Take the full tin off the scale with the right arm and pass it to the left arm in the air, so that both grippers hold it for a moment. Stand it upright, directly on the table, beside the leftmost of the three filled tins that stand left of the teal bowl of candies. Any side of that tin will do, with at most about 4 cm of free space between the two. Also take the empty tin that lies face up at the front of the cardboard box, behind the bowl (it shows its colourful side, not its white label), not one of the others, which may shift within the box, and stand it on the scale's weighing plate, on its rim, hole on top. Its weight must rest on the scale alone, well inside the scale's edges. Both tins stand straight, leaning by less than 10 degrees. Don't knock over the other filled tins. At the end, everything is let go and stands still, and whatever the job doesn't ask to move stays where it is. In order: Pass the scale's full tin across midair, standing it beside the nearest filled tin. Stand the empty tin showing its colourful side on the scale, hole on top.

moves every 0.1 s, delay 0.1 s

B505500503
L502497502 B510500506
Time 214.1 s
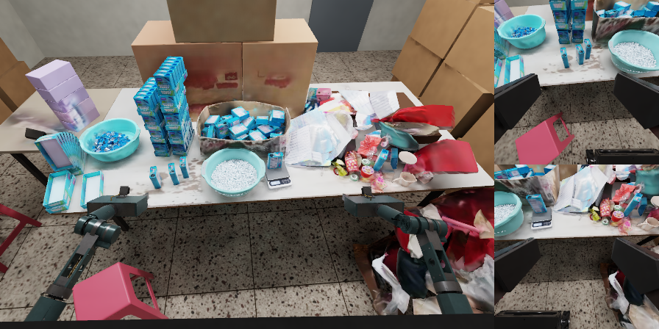C549 R603689375499567575600500502080e609645236 L397686375498566575600503500080e392645235 E500548

L502497502 B515501508
L501499501 B518501509
B519501510
B519501510
B519501510
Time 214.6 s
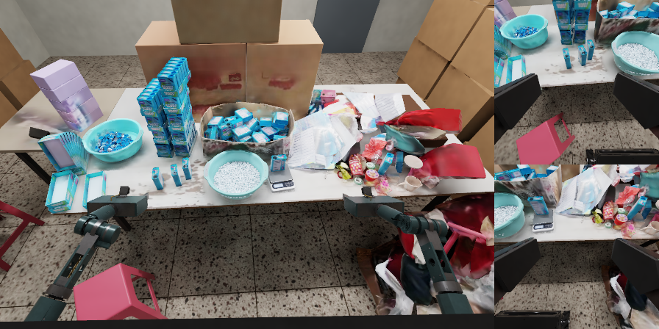C548 R601687377498567575600500503080e609643237 L395684375497566575600503501080e392643234 E500548

B519501510
B519501510
B519501511
B519501511
B519502511
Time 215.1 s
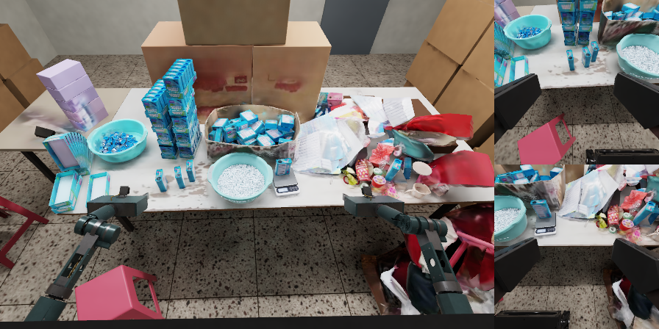C549 R603692375498567575600500503080e611648235 L397689373497566575600503502080e394648232 E500548

B519502510
B519502510
B519501510
B519501510
B519501511
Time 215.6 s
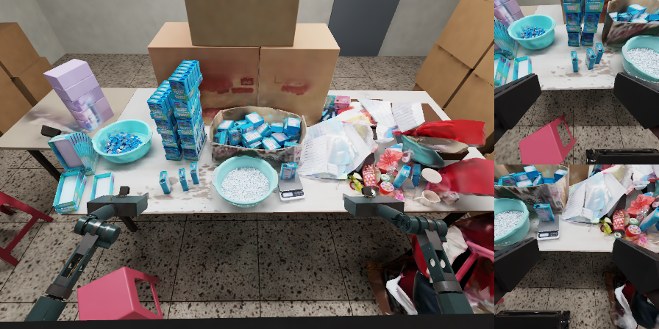C547 R602680381499567575600500501080e607636241 L395677381498566575600503500080e390636241 E500548

B519501511
B519501510
B519501510
B519501510
B519501510
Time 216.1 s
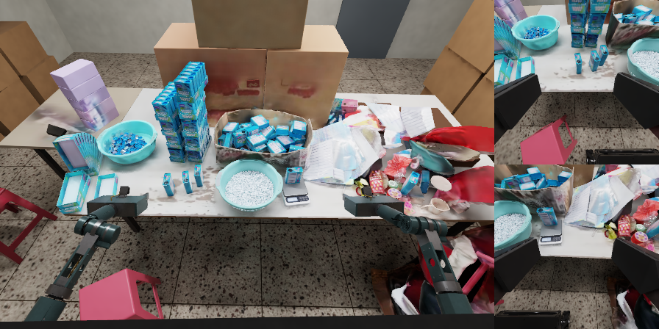C548 R598688376499567575600500502080e605644236 L392685375498566575600503501080e388644235 E500548

B519502511
B519502510
B519502510
B519501511
B519501510
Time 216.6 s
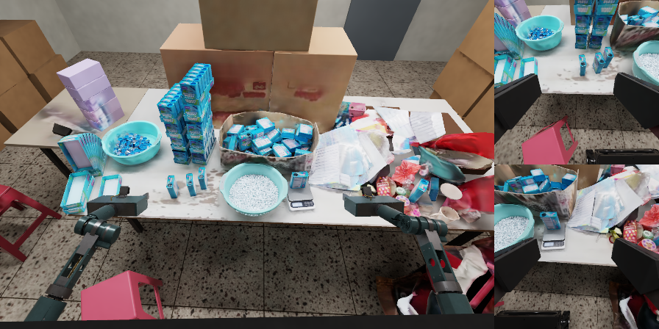C548 R597688376499567575600500502080e604644236 L391684375498566575600503501080e387644235 E500548

B519501510
B519501511
B519501510
B519501511
B519501511
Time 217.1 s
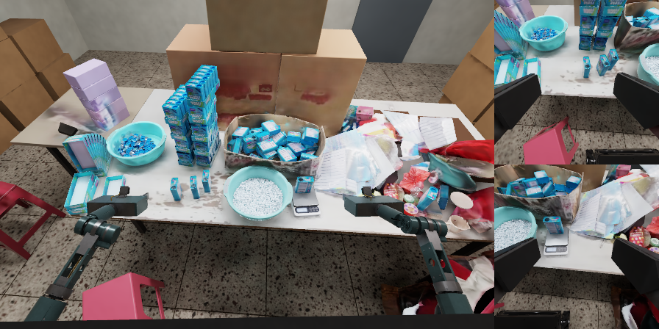C548 R600683379499567575600500502080e606639239 L394680379498566575600503500080e390639238 E500548

B519501510
B519501510
B519501510
B519502510
B519502511
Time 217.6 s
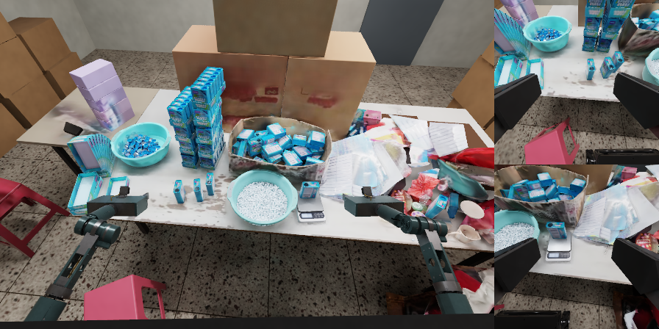C548 R606688379498567575600500503080e614644239 L400685376497566575600503502080e398644235 E500548

B519502511
B519501511
B519501510
B519501510
B519501510
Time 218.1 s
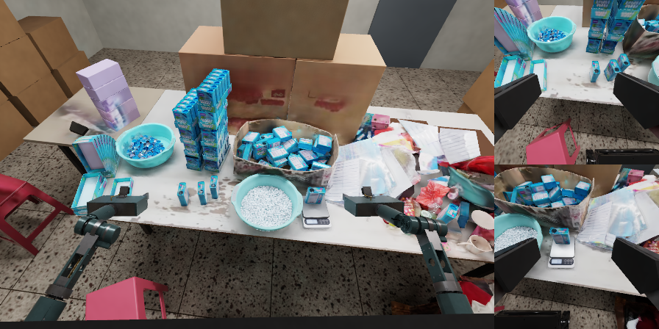C548 R602691375499567575600500502080e608647235 L396688375498566575600503500080e392647234 E500548

B519501510
B519501511
B519501511
B519501510
B519501510
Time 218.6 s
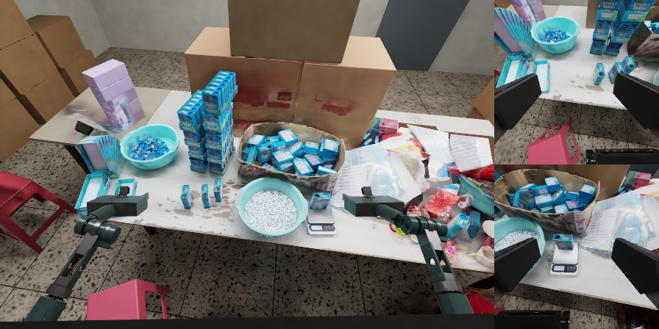C548 R601686376499567575600500502080e607643236 L395683376498566575600503500080e391642235 E500548

B519501510
B519501510
B519501510
B519501511
B519501511
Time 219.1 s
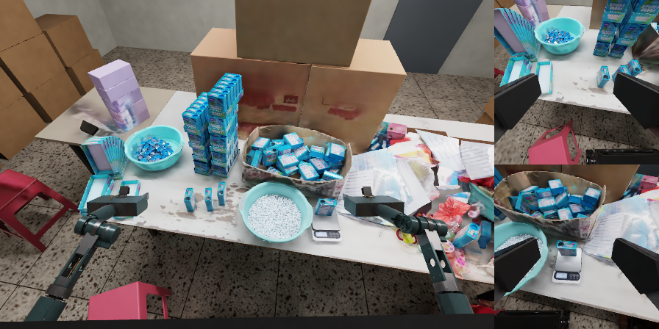C548 R601687377499567575600500502080e607643237 L395684377498566575600503500080e390643236 E500548

B519501511
B519501510
B519502510
B519502510
B519501510
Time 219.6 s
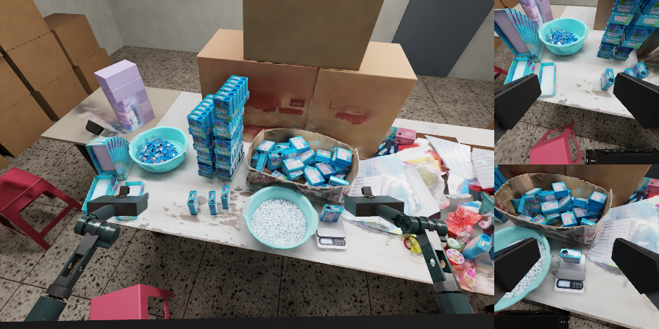C548 R601688377499567575600500502080e607644237 L394684376498566575600503501080e391644235 E500548

B519501511
B519501511
B519501510
B519501510
B519501510
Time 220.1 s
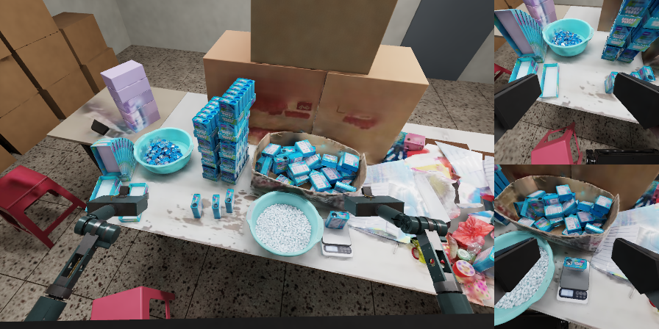C548 R602684376499567575600500502080e608640236 L396681375498566575600503500080e392640235 E500548

B519501510
B519501511
B519501510
B519501510
B520501511
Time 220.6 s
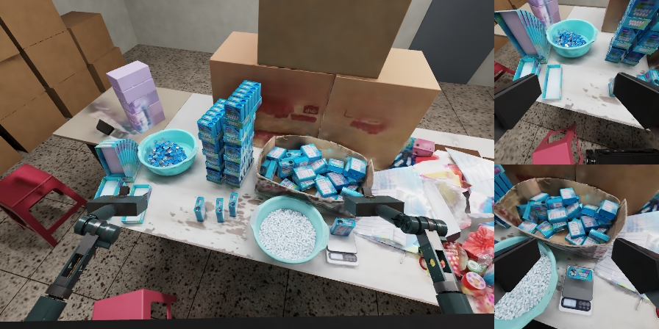C548 R603687378500567575600500501080e607643238 L396684380499566575600503499080e391643239 E500548

B520501510
B520501510
B519501511
B519501511
B519501510
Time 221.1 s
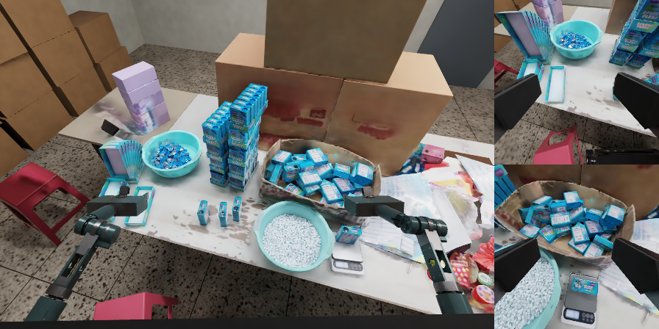C548 R604691378497567575600500504080e613648238 L398688374496566575600503502080e396648233 E500548

B519501510
B519501510
B519501510
B519501511
B519501511
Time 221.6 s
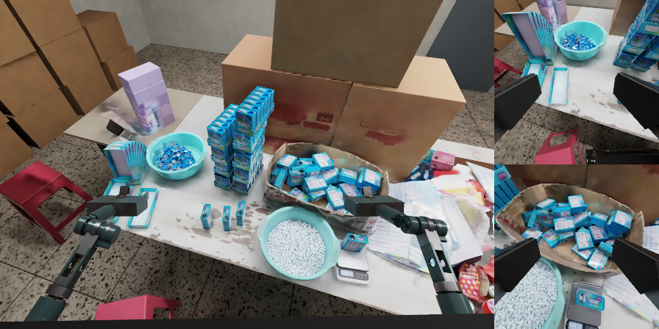C548 R606689380499567575600500502080e613646240 L400686378497566575600503501080e396645238 E500548

B519501511
B519501510
B519501510
B519501510
B519501510
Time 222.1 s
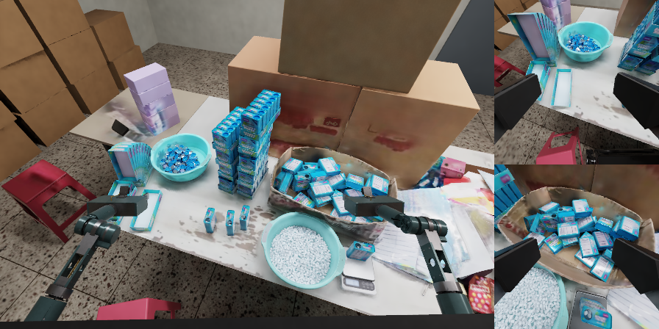C548 R604683376498567575600500503080e613639237 L398680373497566575600503502080e396639232 E500548

B519501511
B519501510
B519501510
B519501510
B519501510
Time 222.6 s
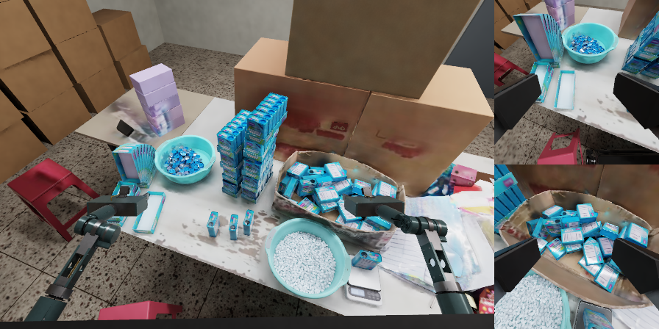C548 R599685378499567575600500502080e606641238 L393682376497566575600503501080e390641236 E500548

B520501511
B520501511
B520501511
B519501510
B519501510
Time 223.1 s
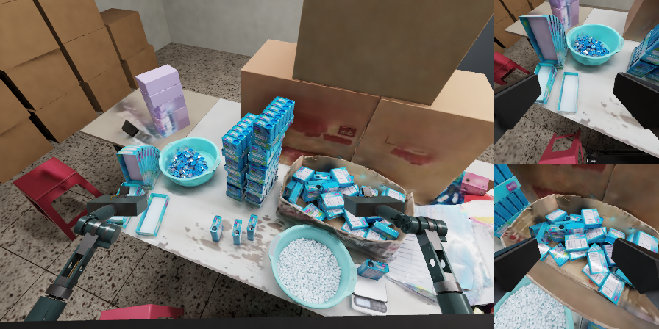C548 R600686379499567575600500502080e606642239 L394683378498566575600503501080e390642237 E500548

B519501510
B519501510
B519501510
B519501510
B519501511
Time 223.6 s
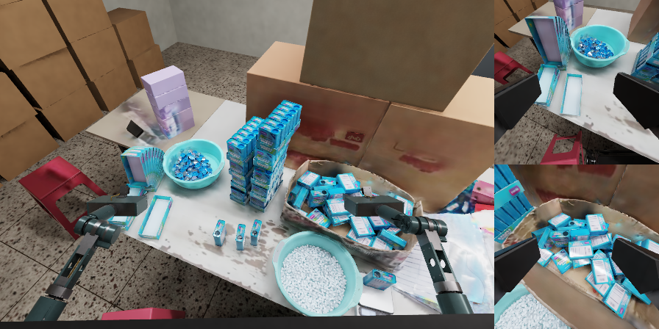C549 R602688374499567575600500502080e608644234 L396685373498566575600503501080e392644232 E500548

B519501511
B519501511
B519501510
B519501510
B519501510
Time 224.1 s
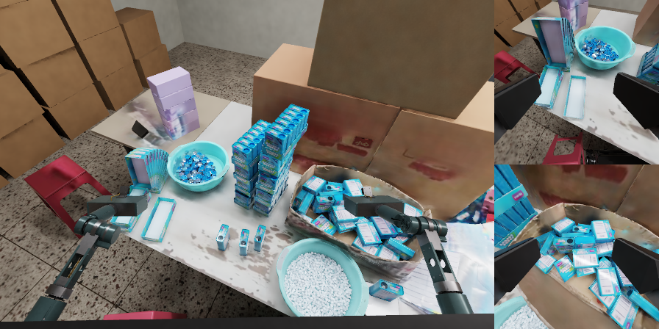C548 R597689380499567575600500502080e604646240 L391686379497566575600503501080e387646238 E500548

B519501510
B519501511
B519501511
B520501510
B520501510
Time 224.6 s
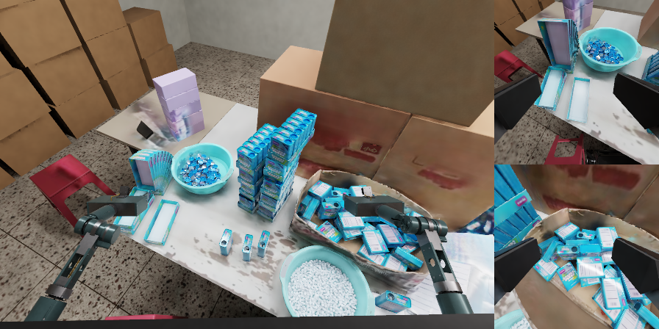C547 R602683378500567575600500501080e606639238 L395680380499566575600503499080e390639240 E500548

B520501510
B519501510
B519501511
B519501510
B519501510
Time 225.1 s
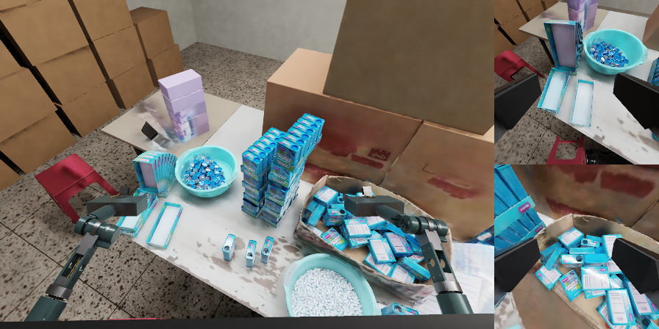C548 R599684378499567575600500502080e605641238 L393681379498566575600503500080e388641238 E500548

B519501510
B514500508
B509500505
hold
hold
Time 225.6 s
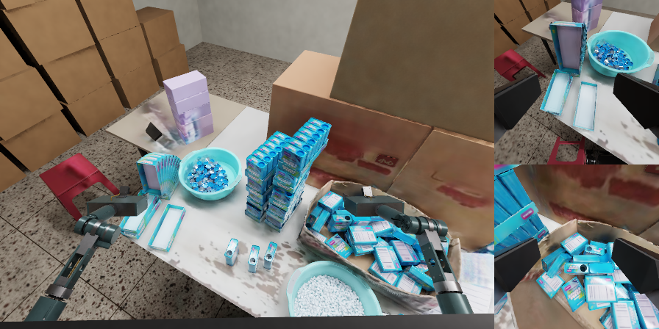C549 R603686372498567575600500503080e611643231 L397683369497566575600503502080e394642228 E500548

hold
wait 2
R502502497499499499500e501500498
R506509488496497497500e504500494
R512517476492495494500e507499489
R518524463489492491500e511498483
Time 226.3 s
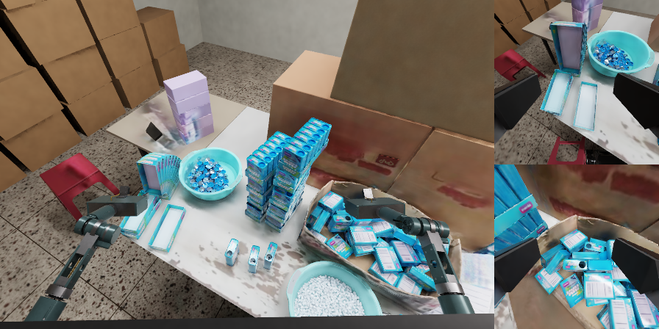C549 R605689368498570572600497506080e612642230 L397683369497566575600503501080e394642228 E500548

R521528453487488490500e514497478
R524530442484485489500e517495475
R525528436482483489500e518494474
R525525429481480489500e520492473
R524520425481478490500e521490471
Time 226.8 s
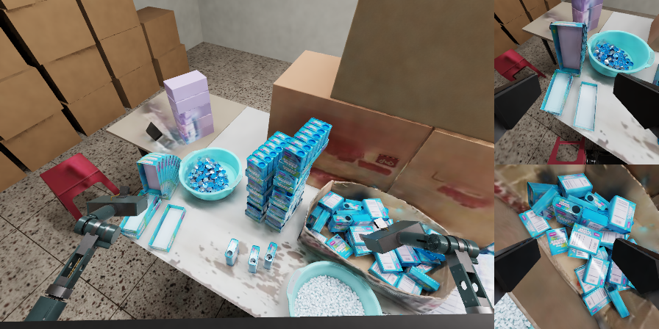C549 R617704339497588548591483537080e620640218 L397683369497566575600503501080e394642228 E500548

R522515423480476492500e521488472
R520510423481475494500e521487474
R517504429483476496500e520486475
R515499430483476497500e519486477
R513495438485478499500e517486481
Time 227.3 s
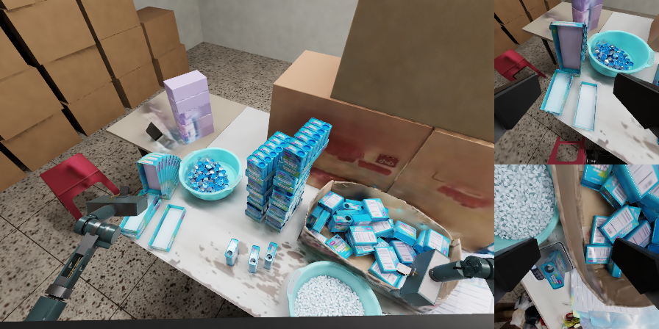C549 R627709299495599513562493578080e631633204 L397683369497566575600503501080e394642228 E500548

R511493446487480500500e515487484
R509492457489484501500e512489487
R506493469492488501500e509492492
R504496482496493500500e505495495
R501499493e502498498
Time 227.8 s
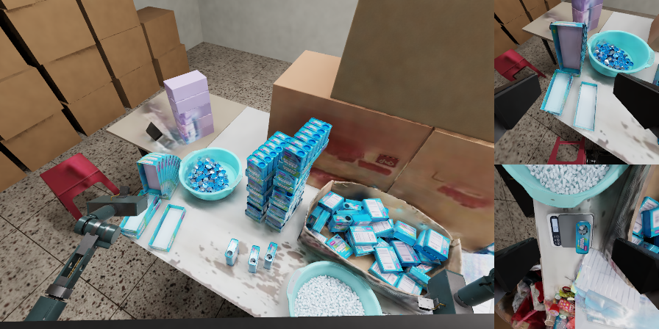C549 R632706276494599491536511593080e638628198 L397683369497566575600503501080e394642228 E500548

hold
hold
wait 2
R501506502e498501501
R502523505502502499500e492504501
R502542507505503498500e484507499
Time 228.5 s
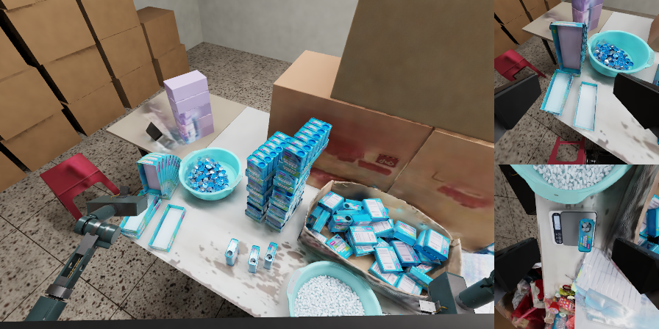C549 R633708275495599491535511593080e637628197 L397683369497566575600503501080e394642228 E500548

R499554505505501497500e479509499
R496555501504500497500e478509501
R493546499504499498500e481507501
R493528498e488504500
R496511498e495502501
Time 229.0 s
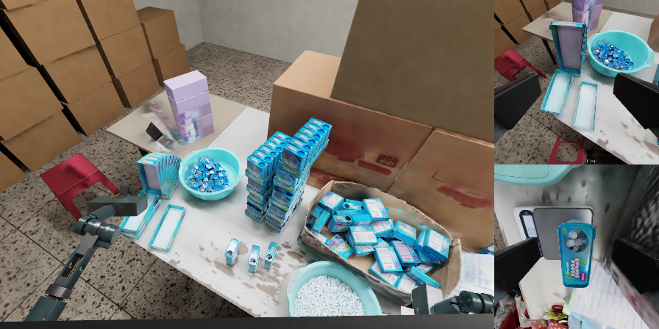C549 R633733277500600499536501593080e628631197 L397683369497566575600503501080e394642228 E500548

R499502500
hold
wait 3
R500500500500500499495
R500500500500500499495
R500500500500500500492
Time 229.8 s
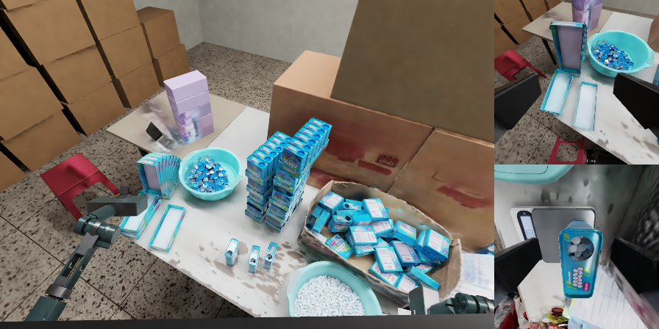C549 R632734277500600499535501593077e627632197 L397683369497566575600503501080e394642228 E500548

R500500500500500500492
R500500500500500500492
R500500500500500500492
R501500500500500500492
R500500500500500500492
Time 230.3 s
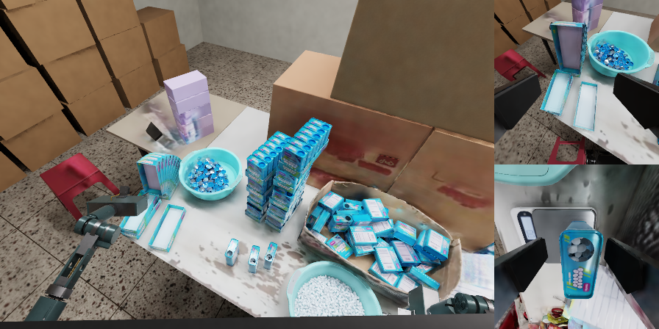C549 R632734277500600499536501593062e627632197 L397683369497566575600503501080e394642228 E500548

R500500500500500500492
R500500500500500500492
R500500500500500500492
R500500500500500500492
R500500500500500500492
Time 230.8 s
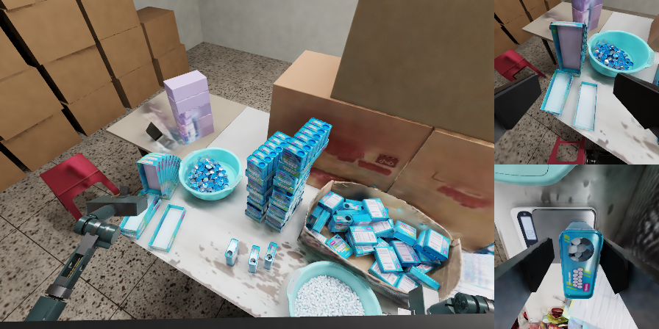C549 R632734277500600499536501593047e627632197 L397683369497566575600503501080e394642228 E500548

R500500500500500500492
R500500500500500500492
R500500499500500500492
R500500500500500500492
R500500500500500500492
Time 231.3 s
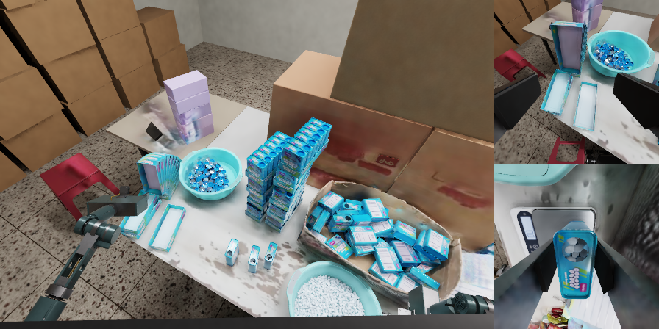C549 R632734277500600499536501593034e627632197 L397683369497566575600503501080e394642228 E500548

R500500500500500500495
R500500500500500500495
R500500500500500500506
hold
hold
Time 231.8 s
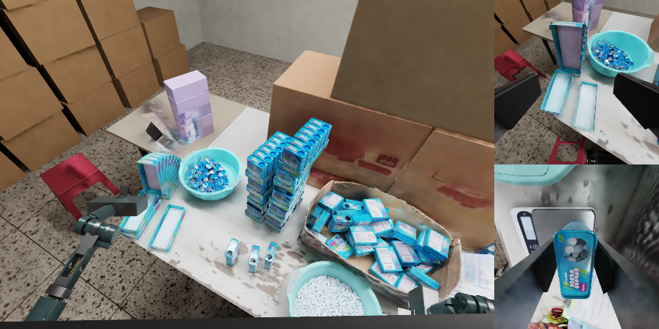C549 R632734277500600499536501593034e627632197 L397683369497566575600503501080e394642228 E500548

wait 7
R501497500500502500500e501499499
R502486502500509502500e504498498
R502473505500517505500e507497497
R502462505499522507500e510496497
R501454505499524507500e512494496
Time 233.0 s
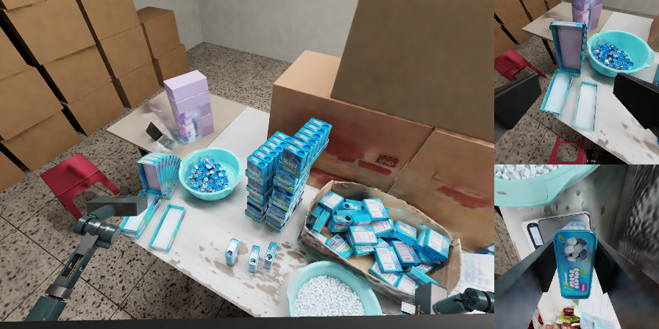C549 R631726278494600499552504585034e629631196 L397683369497566575600503501080e394642228 E500548

R499449504498523507500e513493496
R497450501497521507500e513494497
R496455500497517506500e512494497
R496465498497512505500e509495498
R498479498499507503500e505497498
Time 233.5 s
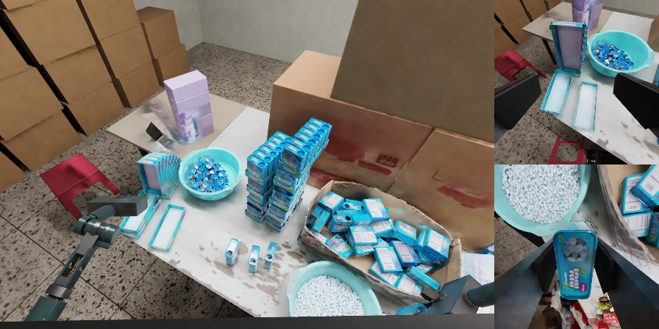C549 R629701279480598499579517559034e635628195 L397683369497566575600503501080e394642228 E500548

R500492499e502498498
hold
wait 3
R499501501e500501502
R495503503499503500500e498503504
R490505506498506501500e495506507
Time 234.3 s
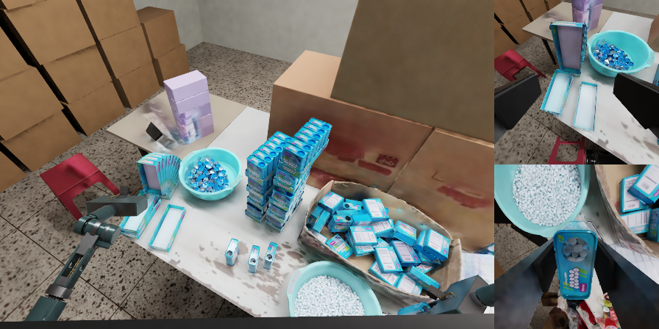C549 R629698278479598499582518554034e636628195 L397683369497566575600503501080e394642228 E500548

R484506510498508503500e492508510
R478508513498510504500e489510512
R473510517498511504500e487512515
R468510520497513504500e485513518
R461509523496514505500e483514522
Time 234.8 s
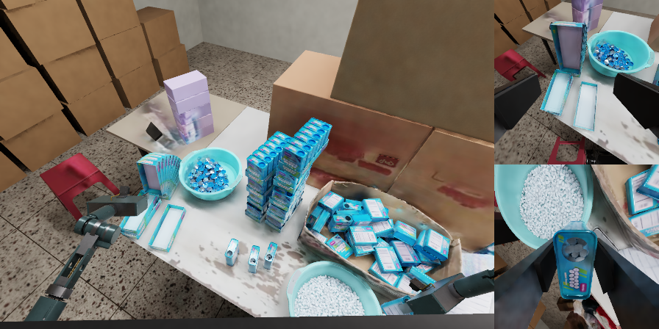C549 R618702284474597498589525538034e631632201 L397683369497566575600503501080e394642228 E500548

R456508526496514505500e481514524
R452507529496515505500e479514527
R448504531495515505500e478513530
R443501532494514505500e478512533
R440497534495514505500e477510535
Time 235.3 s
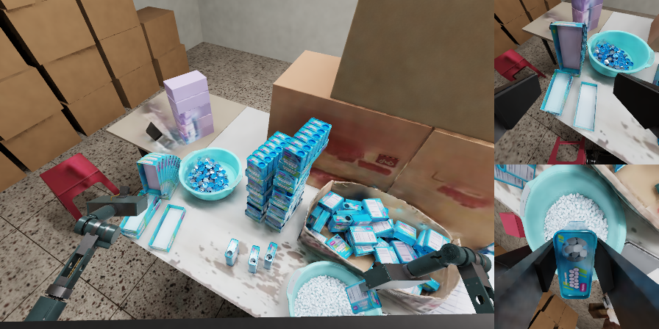C549 R593706298466594498594534508034e620639214 L397683369497566575600503501080e394642228 E500548

R437493536495513504500e476508536
R435489535495512503500e475506538
R434484535496512502500e475503539
R434481534497511502500e476501539
R436478532497510501500e476498539
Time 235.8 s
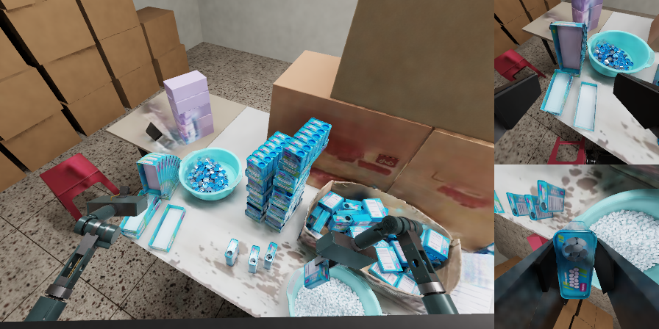C549 R560702315461592499590538480034e607642234 L397683369497566575600503501080e394642228 E500548

R438475529498509500500e476496539
R441472527499509499500e477494537
R445471525500508499500e479492536
R448471523502507498500e480490534
R453472520503507498500e481489531
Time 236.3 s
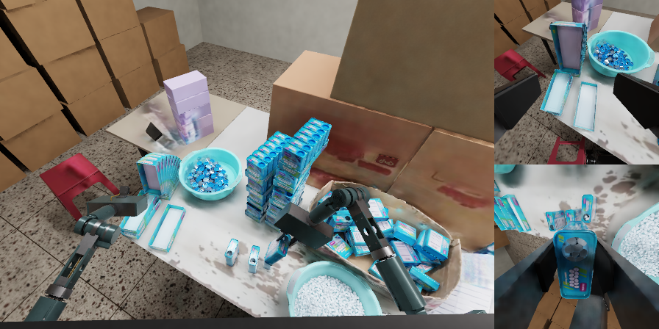C549 R529689329463593503585536462034e595640253 L397683369497566575600503501080e394642228 E500548

R457472517503507498500e482488529
R462473514503507498500e484488527
R466475512504506498500e486488524
R472479511504505498500e487489520
R477481509503504498500e489490517
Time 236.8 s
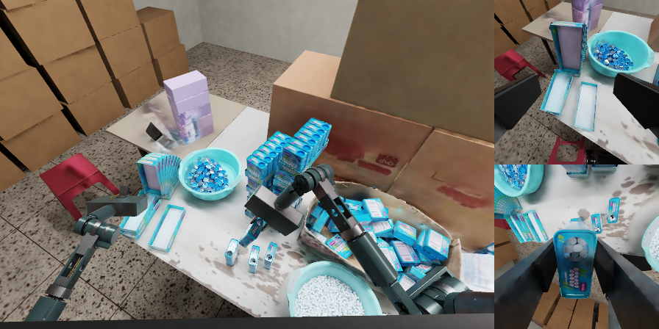C549 R509676337468594513581535453034e586634266 L397683369497566575600503501080e394642228 E500548

R482485507503503499500e491491513
R487489505503502499500e495494509
R493494502e497497505
R497497501e499499502
hold
